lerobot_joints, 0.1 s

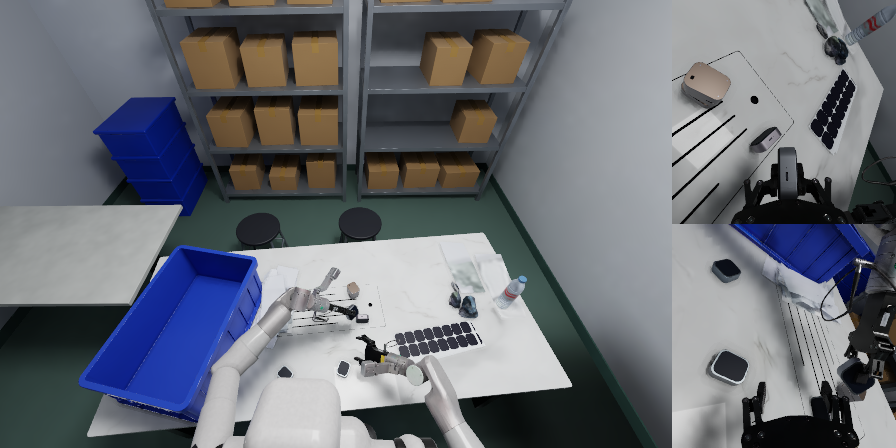R joints -18 48 -5 -117 -8 -9 41, 358 -147 121, 48 73 -48, 78 -12 61, 69. L joints -57 14 56 -67 -94 59 10, 503 -119 137, 13 -73 -67, -54 -62 57, 22. Camera -48 -69 1257, 68 0 -73, -1 -100 -1
{"right_j1.pos": -18.4, "right_j2.pos": 47.6, "right_j3.pos": -5.0, "right_j4.pos": -116.8, "right_j5.pos": -8.1, "right_j6.pos": -9.0, "right_j7.pos": 40.7, "right_grip.pos": 99, "left_j1.pos": -56.6, "left_j2.pos": 13.7, "left_j3.pos": 55.8, "left_j4.pos": -66.8, "left_j5.pos": -93.8, "left_j6.pos": 59.3, "left_j7.pos": 9.8, "left_grip.pos": 31}

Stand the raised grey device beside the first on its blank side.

{"right_j1.pos": -16.0, "right_j2.pos": 47.5, "right_j3.pos": -7.4, "right_j4.pos": -119.3, "right_j5.pos": -5.4, "right_j6.pos": 2.8, "right_j7.pos": 45.8, "right_grip.pos": 100, "left_j1.pos": -63.8, "left_j2.pos": 15.2, "left_j3.pos": 68.3, "left_j4.pos": -62.7, "left_j5.pos": -77.6, "left_j6.pos": 54.4, "left_j7.pos": -12.4, "left_grip.pos": 16}
